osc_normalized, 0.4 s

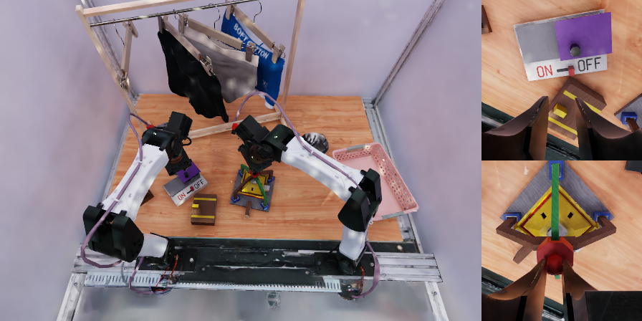R 270 7 176, 35 23 -91, 55 -84 0, 14. L 265 266 173, 35 23 -91, 54 -84 0, 26. Camera -165 40 956, 51 2 -86, 2 -100 -1

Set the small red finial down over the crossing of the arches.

[0.002, 0.001, -0.068, 0.007, -0.011, -0.002, 1.00, 0.000, 0.000, 0.000, 0.000, 0.000, 0.000, 0.40]
